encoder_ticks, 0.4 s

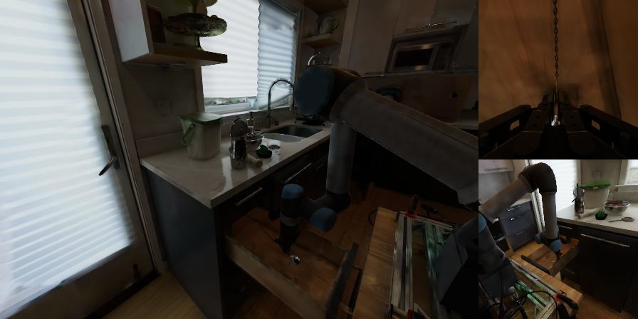R joints -193 -23 118 -185 -90 4, 478 25 -289, 0 0 -100, -29 -96 0, 4. Camera 231 582 351, 63 -69 -36, -74 -67 -2
-153,1786,3389,-57,1025,2088,4

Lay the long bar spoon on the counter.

-153,1758,3405,-44,1025,2088,0
